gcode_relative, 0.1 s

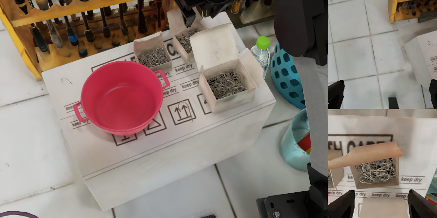R 420 -156 104, 2 1 -100, 30 -95 0, 55. L 271 353 314, 47 1 -88, -1 -100 -1, 90. Camera -117 -4 714, 47 -6 -88, -14 -99 0

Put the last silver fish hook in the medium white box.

T1 G91 G1 X-0.2 Y0.0 Z-0.3 A0.0 B0.0 C0.0 S55.1
